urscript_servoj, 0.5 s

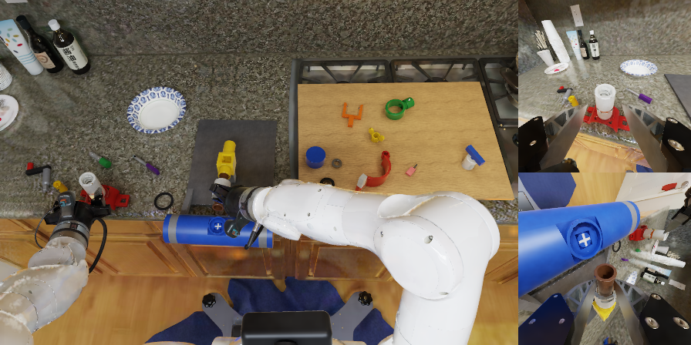R joints 62 -90 -52 -116 50 -1 -3, 413 156 133, 42 58 -70, 20 70 69, 24. L joints 89 56 -41 -126 -129 -26 1, 446 507 139, 86 21 -47, 19 -98 -10, 58. Camera -12 0 1031, 49 6 -87, 0 -100 -7
servoj([1.0764, -1.5787, -0.9147, -2.0259, 0.8713, -0.0141, -0.0514]) # right
rq_move(185) # right
servoj([1.5612, 0.9856, -0.7217, -2.2020, -2.2494, -0.4620, 0.0208]) # left
rq_move(80) # left

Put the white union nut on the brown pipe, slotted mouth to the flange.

servoj([1.0578, -1.5833, -0.9284, -2.0001, 0.8576, -0.0258, -0.0516]) # right
rq_move(255) # right
rq_move(79) # left
